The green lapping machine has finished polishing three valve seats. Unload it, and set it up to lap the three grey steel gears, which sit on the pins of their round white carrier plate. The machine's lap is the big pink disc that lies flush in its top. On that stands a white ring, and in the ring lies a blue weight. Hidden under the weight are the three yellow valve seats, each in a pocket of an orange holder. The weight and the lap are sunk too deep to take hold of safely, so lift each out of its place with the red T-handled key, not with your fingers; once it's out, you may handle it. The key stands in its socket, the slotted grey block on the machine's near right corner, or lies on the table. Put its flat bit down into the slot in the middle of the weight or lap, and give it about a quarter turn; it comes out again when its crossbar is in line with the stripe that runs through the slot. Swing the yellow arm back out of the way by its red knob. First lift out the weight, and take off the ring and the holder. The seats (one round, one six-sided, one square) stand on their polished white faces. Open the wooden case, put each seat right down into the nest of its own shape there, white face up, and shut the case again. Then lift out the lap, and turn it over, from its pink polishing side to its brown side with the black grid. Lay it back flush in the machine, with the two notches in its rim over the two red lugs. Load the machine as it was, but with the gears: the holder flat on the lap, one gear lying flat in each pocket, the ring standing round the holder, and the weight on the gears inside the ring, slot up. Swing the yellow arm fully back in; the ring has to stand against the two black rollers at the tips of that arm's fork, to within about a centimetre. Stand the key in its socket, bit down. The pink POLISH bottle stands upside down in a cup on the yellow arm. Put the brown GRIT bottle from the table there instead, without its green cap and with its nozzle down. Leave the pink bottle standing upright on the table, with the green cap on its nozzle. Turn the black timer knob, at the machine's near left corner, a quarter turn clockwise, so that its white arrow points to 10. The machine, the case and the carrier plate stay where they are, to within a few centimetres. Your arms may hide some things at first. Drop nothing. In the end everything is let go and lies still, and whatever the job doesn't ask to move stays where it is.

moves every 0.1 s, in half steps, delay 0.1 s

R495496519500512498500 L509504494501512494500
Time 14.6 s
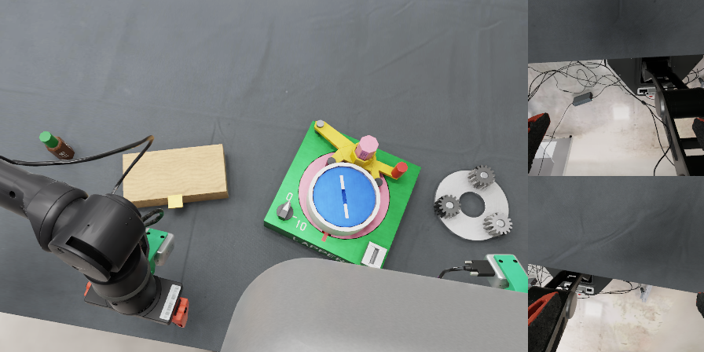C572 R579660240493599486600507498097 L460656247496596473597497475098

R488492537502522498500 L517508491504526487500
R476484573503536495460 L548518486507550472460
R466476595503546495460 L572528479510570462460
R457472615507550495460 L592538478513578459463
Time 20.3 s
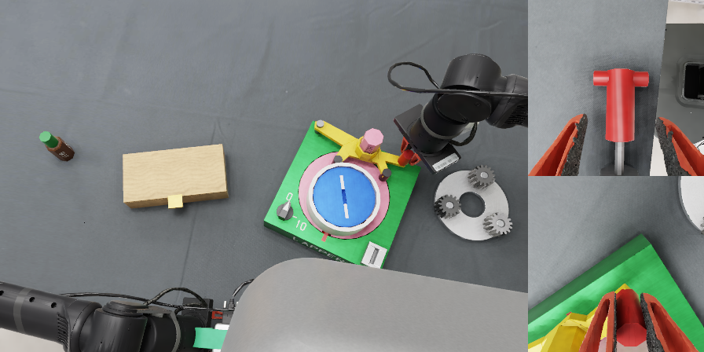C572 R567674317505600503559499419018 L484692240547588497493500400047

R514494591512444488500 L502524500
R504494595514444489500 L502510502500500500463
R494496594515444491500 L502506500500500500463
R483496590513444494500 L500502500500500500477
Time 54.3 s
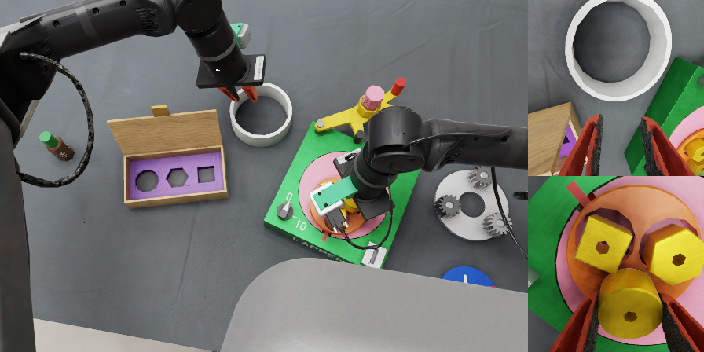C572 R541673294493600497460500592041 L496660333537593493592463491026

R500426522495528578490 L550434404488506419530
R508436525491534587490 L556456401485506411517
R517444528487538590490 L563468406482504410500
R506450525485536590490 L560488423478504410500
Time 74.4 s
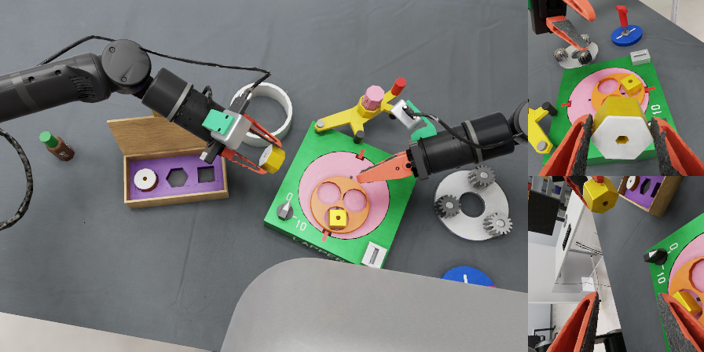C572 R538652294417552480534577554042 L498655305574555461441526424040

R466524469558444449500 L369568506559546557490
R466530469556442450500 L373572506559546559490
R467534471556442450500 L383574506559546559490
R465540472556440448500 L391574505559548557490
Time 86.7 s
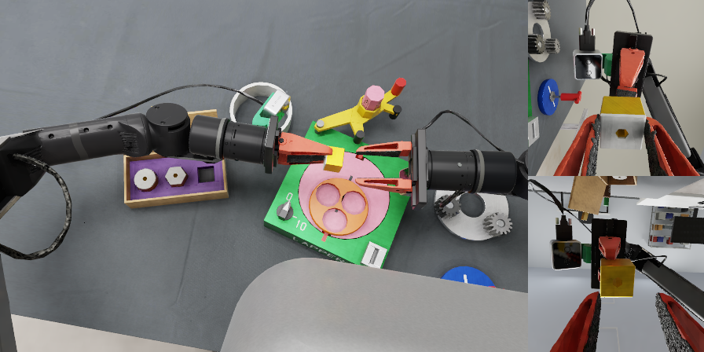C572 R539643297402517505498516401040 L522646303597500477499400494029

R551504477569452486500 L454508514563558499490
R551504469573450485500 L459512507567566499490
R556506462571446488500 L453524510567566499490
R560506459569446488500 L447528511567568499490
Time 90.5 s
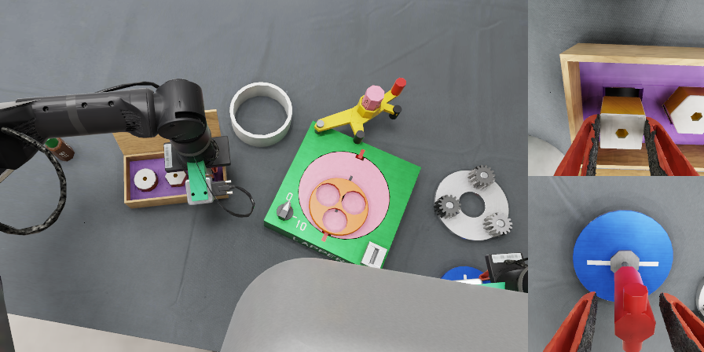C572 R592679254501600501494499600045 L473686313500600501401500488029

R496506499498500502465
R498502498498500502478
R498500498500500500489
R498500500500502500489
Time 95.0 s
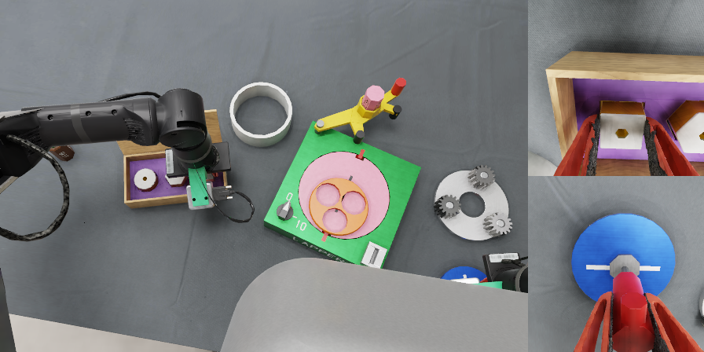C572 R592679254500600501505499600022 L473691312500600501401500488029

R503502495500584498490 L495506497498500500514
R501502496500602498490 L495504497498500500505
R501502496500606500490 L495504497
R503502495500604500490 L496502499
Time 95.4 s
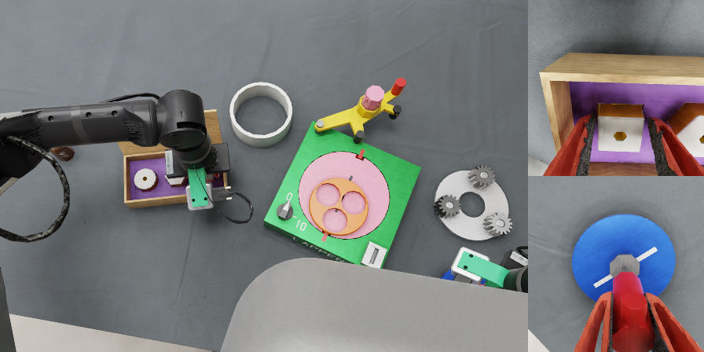C572 R592679254500600501569499572022 L473691311500600501401500488034

R501502496500602500490 L496484501
R499502496500600500490 L497466505
R499500496500572498490 L489432508500500500517
R502500498500544498490 L480402516502500502517
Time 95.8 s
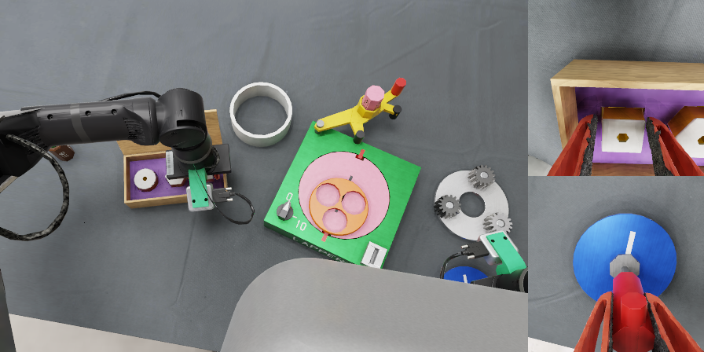C572 R591679253500600501599500511022 L474686310501600498401501489040

R504498497500520498490 L461382523504500501509
R504496499 L451374523
R504494499 L445392544
R504494501 L446416564
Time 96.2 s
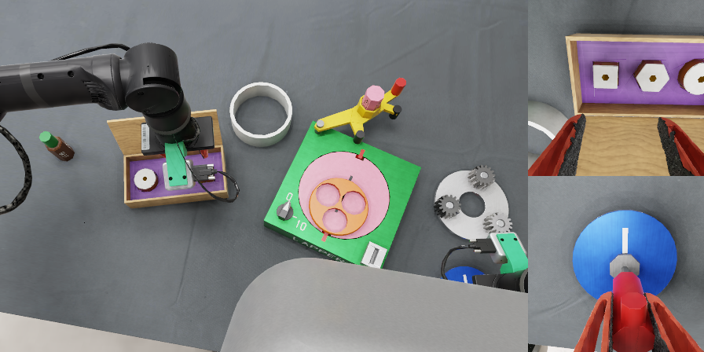C572 R591679253500600500600500502022 L466664315501600500400501491049

R504496501 L457460582
R504496501 L465490589
R504496501 L472518574
R504496501 L483530556
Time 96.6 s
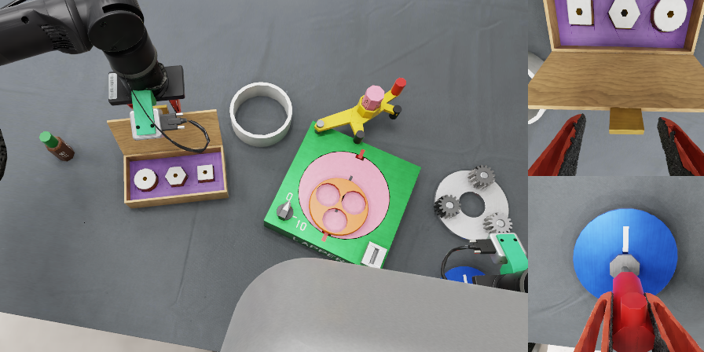C572 R591679252500600500600500503022 L457659332500600501401500489049

R502498502 L492550514
R502498502 L499560482
L503534457
L502504451
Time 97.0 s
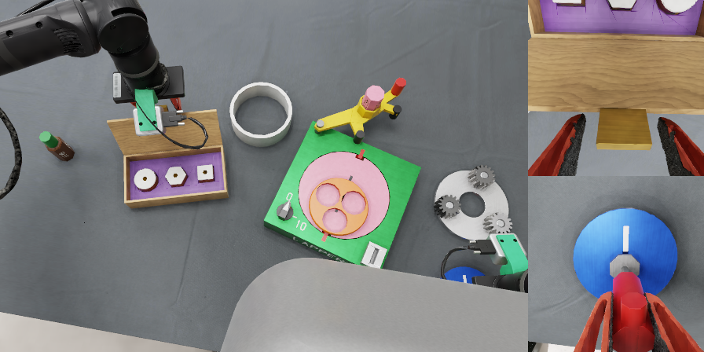C572 R591679252500600500600500503022 L458669331500600500401500490049

L497490436
L498492419
L501508411
L503522412
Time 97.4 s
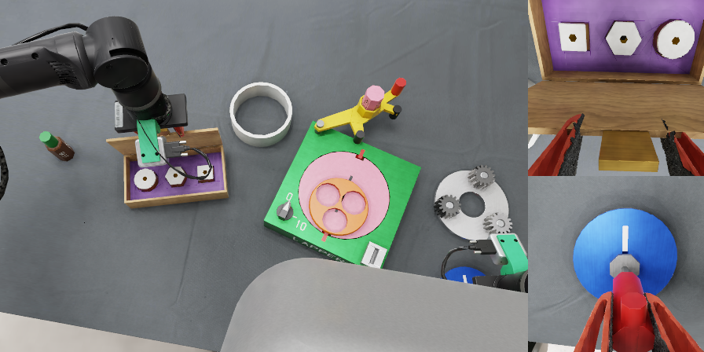C572 R591679252500600500600500502022 L459668317501600503401501489049

L503544414
L503556424
L504564442
L505568457
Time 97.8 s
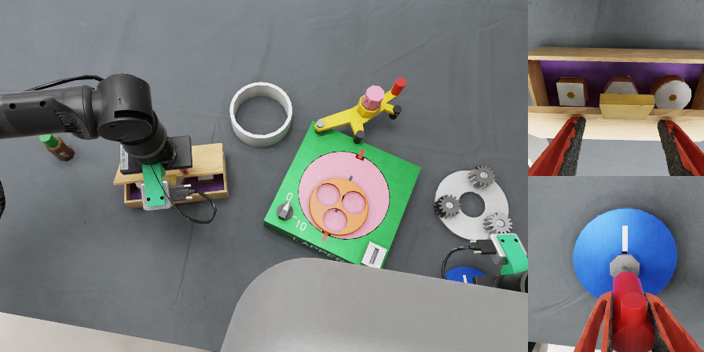C572 R591679252500600500600500502022 L460677305500600502401500490049

L502554477
L500536490
L502518502
L503510504
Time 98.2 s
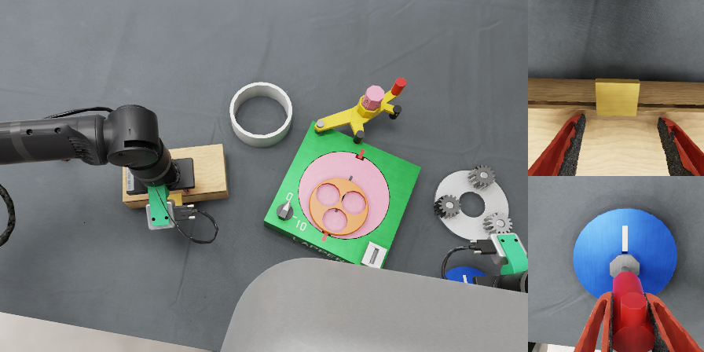C572 R591679252500600500600500502022 L459685302500600500401500488049

L502506502
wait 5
R499502504 L500482502
R499502508 L501462504
R499500506 L520448501498486498500
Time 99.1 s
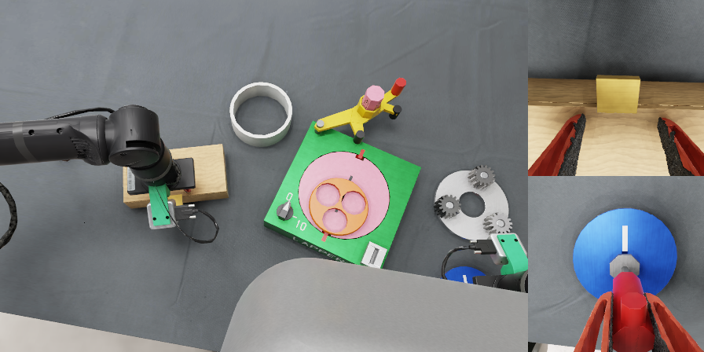C572 R591679252500600500600500502022 L460684302500600499401500489049

R500498502 L539442501499470496500
L578448493499448494474
L607452483497430492474
L628460480495430493486
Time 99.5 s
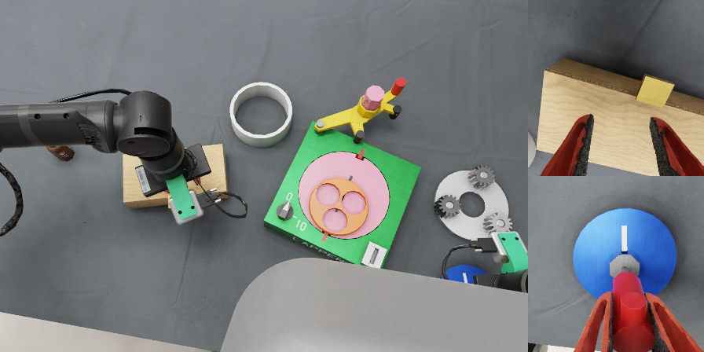C572 R591678253500600501600499502022 L472675301504600498414503450026

L635466481497432492500
L639472482497434492500
L639474484497434492500
L639478484497432492500
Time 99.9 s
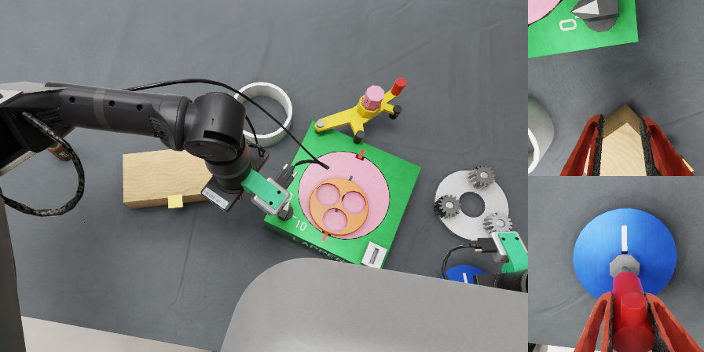C572 R591678253501600501600499502022 L502670297511599499460503408024

L641482482497432492500
L638492476497428492500
L635498472497424492500
L603510476497432494500
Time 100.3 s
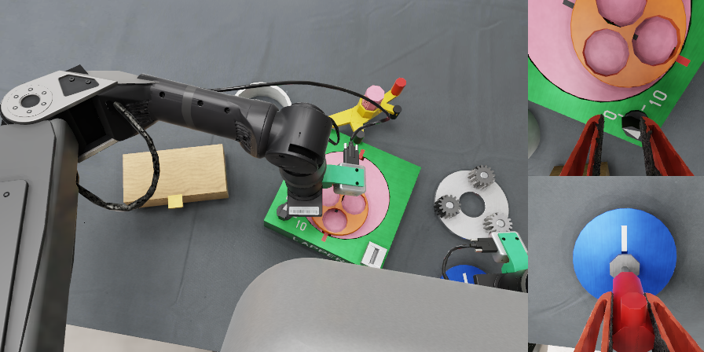C572 R591678253501600501600499502022 L525669295516599504511502401024

L570518484497442494500
L525522492498468498500
L493518505500492502500
L485508509
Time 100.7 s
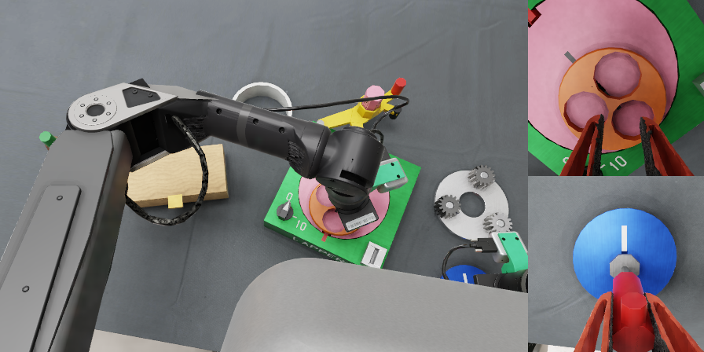C572 R591678253500600501600499502022 L535673292518598506535500406024

L487504508
L489500508
L491500506
L491498506
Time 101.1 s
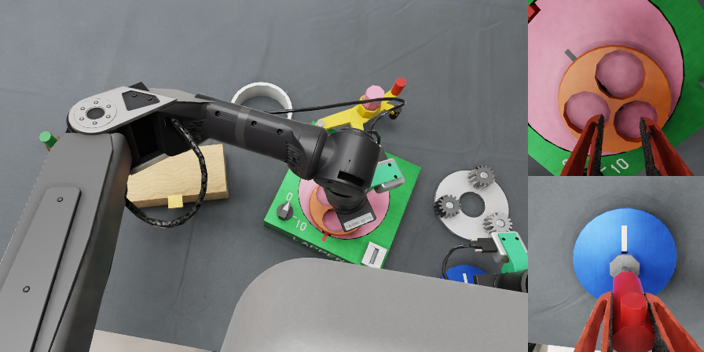C572 R591678253500600501600499502022 L534674292517598506536500407024

L491498506
L491498506
L494498503
hold
hold
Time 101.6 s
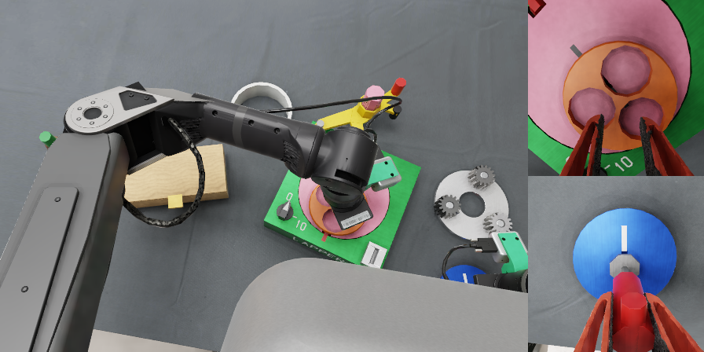C572 R591678253500600501600499502022 L533674293517598507536500407024

hold
R499502504500496500490 L494514499498514500500
R497502507 L487528498498530500500
R499500504 L488542500498520500500
R498496502 L492550499498510498500
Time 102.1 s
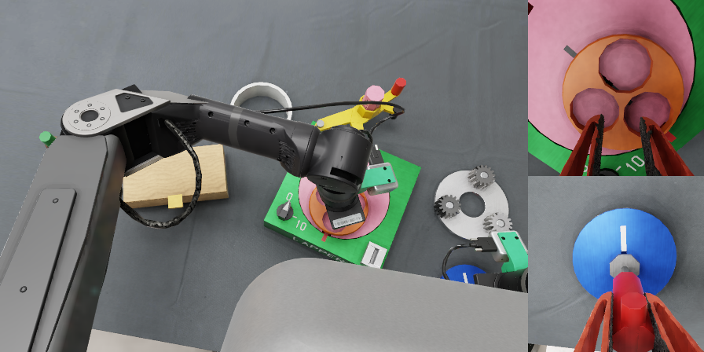C572 R592679253501600500600499503022 L531678293516599504522501402024

R500496502 L502536498
L506522497
L508510499502500500476
L508504501502500500476
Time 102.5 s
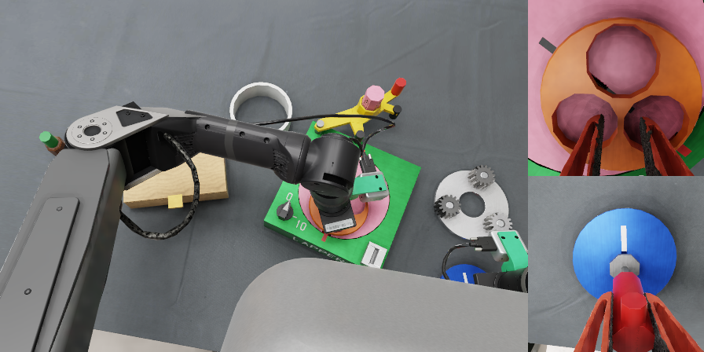C572 R592678253501600500600499503022 L531683293517598504520500402007

L506500499500500500490
L506500497
L506500499
L506500499
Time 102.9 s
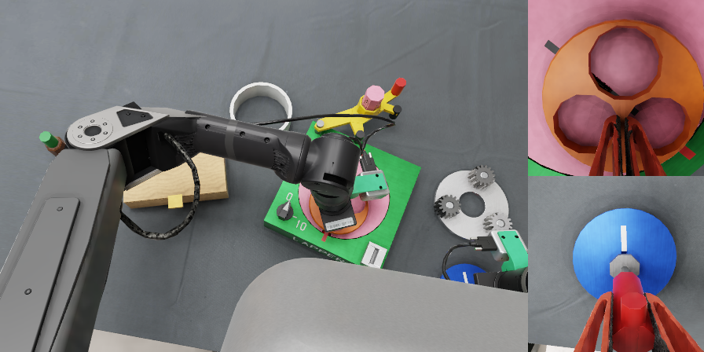C572 R592678254501600500600499503022 L531683293517598504521500402003

L504500497
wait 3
R498502502500496500490 L498488500
R497504507500492500490 L494474503
R499500504 L475452498
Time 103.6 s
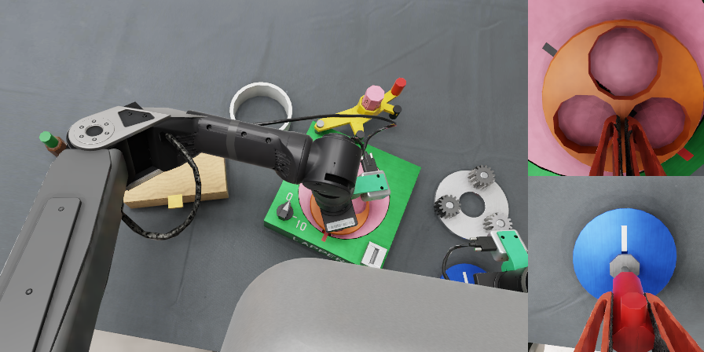C572 R592678254501600500600499506022 L531682292517599502520499402003

R498496500 L457434497
L417442478
L385456457
L367482438
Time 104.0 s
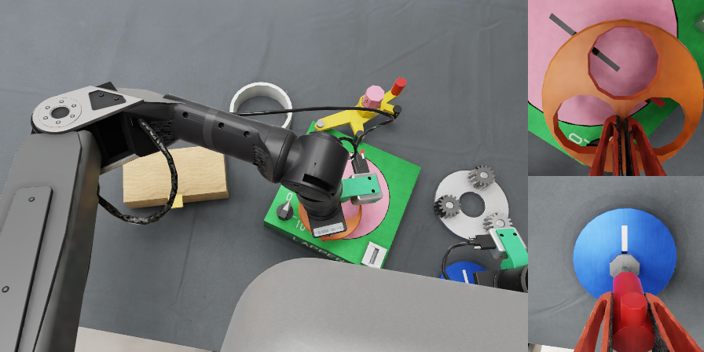C572 R592678254501600501600499506022 L516670284518598503519500402003

L363500435
L364520432
L365532434
L377562446
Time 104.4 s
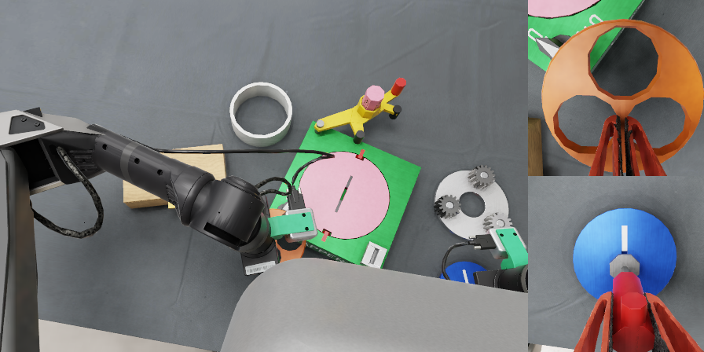C572 R592678254501600501600499506022 L495673272518598504519500402003

L387586457
L424596473496494503498
L458592481494494503498
L489562496
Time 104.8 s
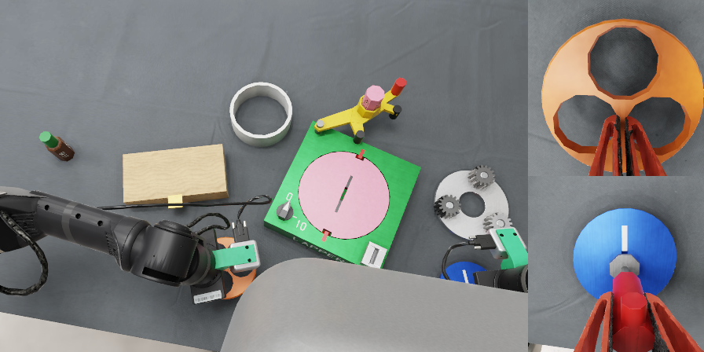C572 R592678254501600501600499507022 L480691266517599502520499402004

L503534504
L506514509
L507508505
L503504504502502500519
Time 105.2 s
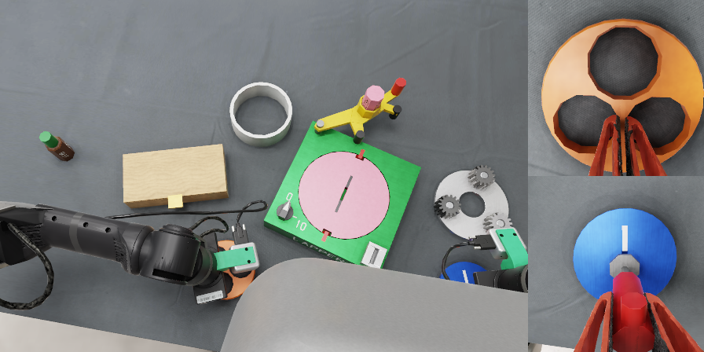C572 R592678254501600501600499507022 L480696267516599502521499402004

L501502504502500500519
L500500502500500500513
hold
hold
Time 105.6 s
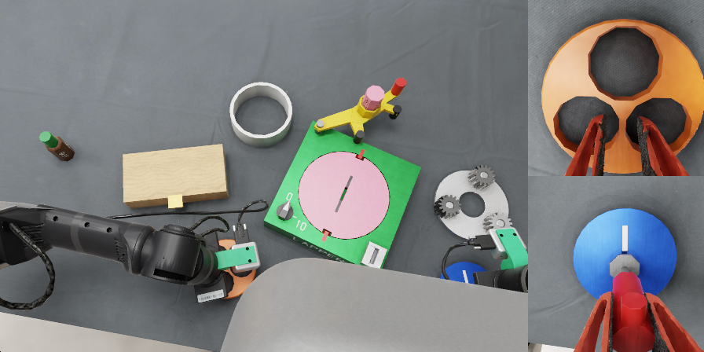C572 R592678254501600501600499507022 L481696267516599503521499402021

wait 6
R499502504 L496488503
R499504508 L494476503
R499502504 L494472503
R500498502 L496472503
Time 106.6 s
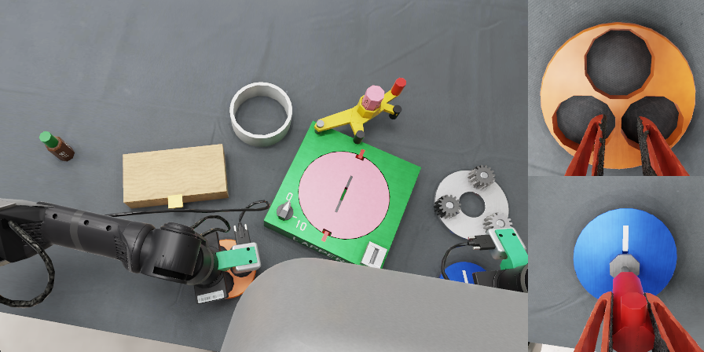C572 R591678254501600500600499507022 L481693267518598502519498402021

L494484501
L494492503
L494498501
R503500504 L494498501
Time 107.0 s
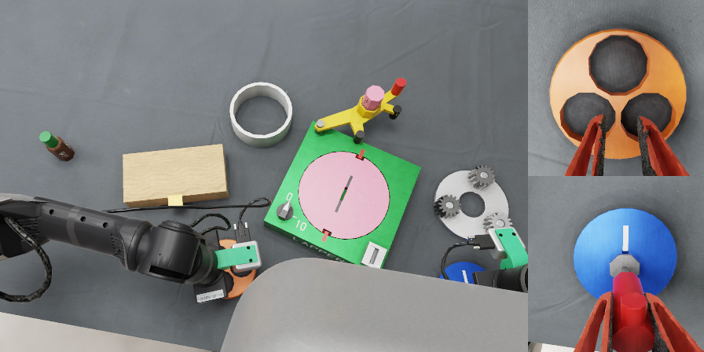C572 R591678254501600500600499507022 L481691267517598502519498402021

L496498501
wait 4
R499502504
R499504508500504500490
R499502504
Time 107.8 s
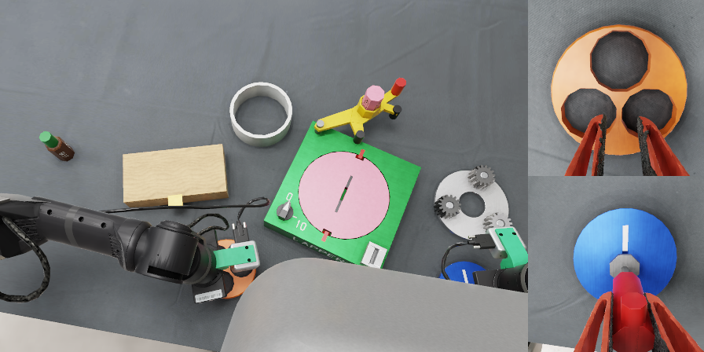C572 R592678255501600500600499506022 L481691267517599502520498402021

R498498498
R498496498
hold
hold
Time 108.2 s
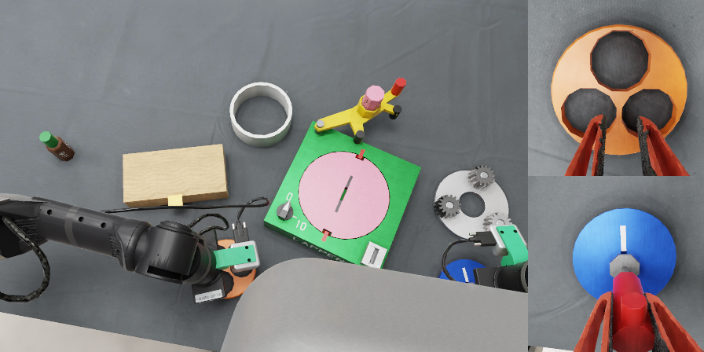C572 R592678256501600500600499505022 L481691267517599502520498402021

hold
R497500496
R497500496
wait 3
R498502502500498500490
R499504506500496500490
R499502504
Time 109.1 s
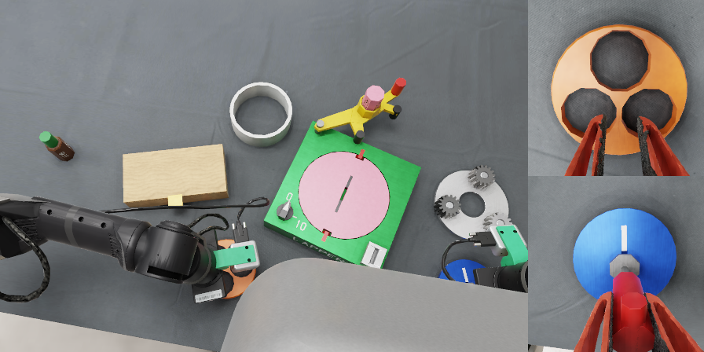C572 R591678255501600501600499506022 L481691267517599502520498402021

R500498502
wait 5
R501504504
R499508506500502500490
R499504504
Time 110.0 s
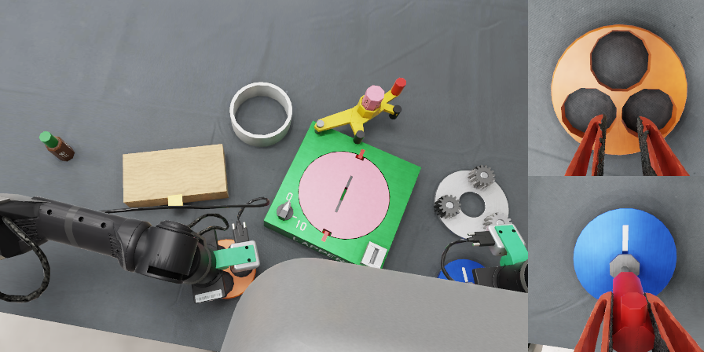C572 R592678256501600500600499506022 L481691267517599502520498402021

R498498498
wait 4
R499500504
R497502507500496500490
R499500504
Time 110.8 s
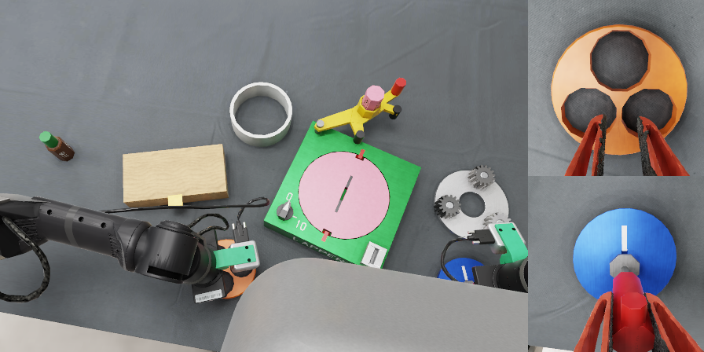C572 R591678256501600500600499507022 L481691267517599502520498402021

R500498502
hold
hold
hold
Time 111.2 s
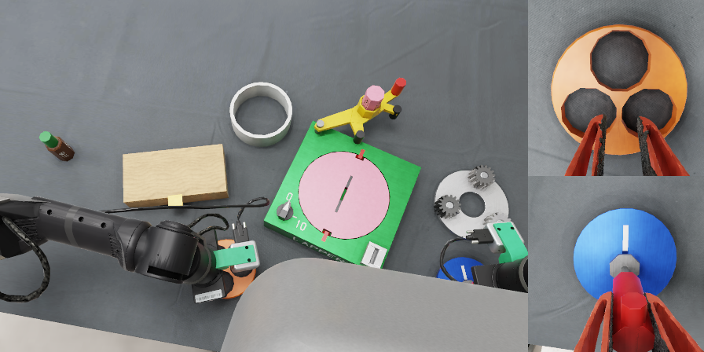C572 R591678257501600500600499507022 L481691267517599502520498402021

hold
R499504504500504500490
R497506507
R498502502
R498496498
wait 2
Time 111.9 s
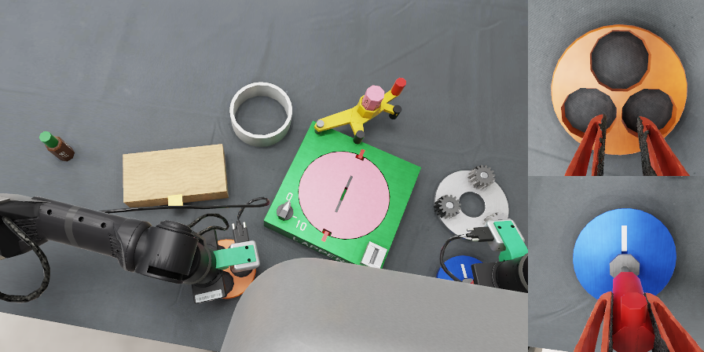C572 R591678257501600500600499507022 L481691267517599502520498402021

hold
hold
R498504502
R497506505
R501502504
R500498500
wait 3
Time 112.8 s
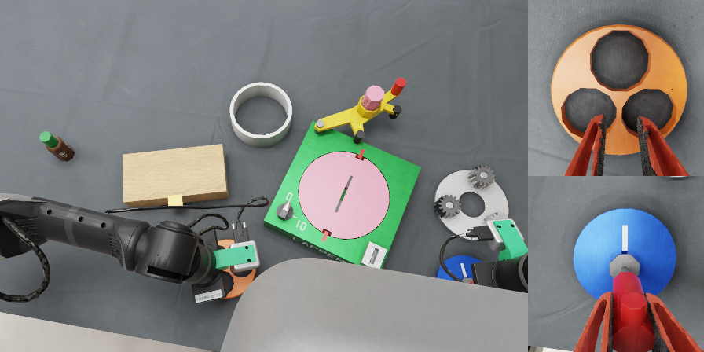C572 R591677258501600500600499506022 L481691267517599502520498402021

hold
R501500504
R499500506
R499496504
R500494502
R500492500
R500494500
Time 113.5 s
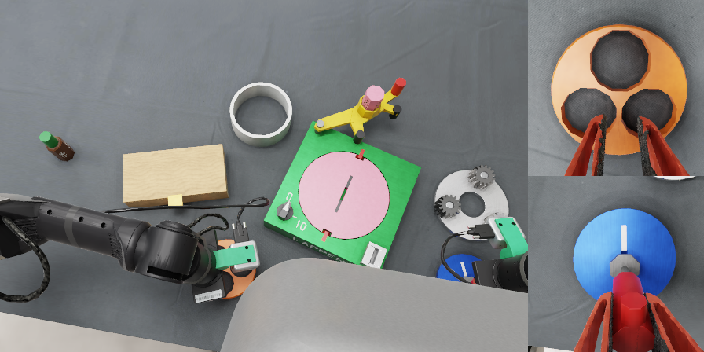C572 R591677258501600500600499506022 L481691267517599502520499402021

hold
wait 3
R500504498
R498510498
R498512498
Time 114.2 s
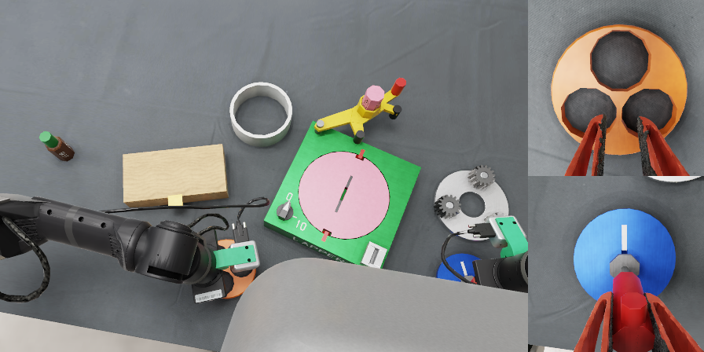C572 R591677258501600500600499506022 L481691267517599502520499402021

R500512500
R500508500
R498504500
hold
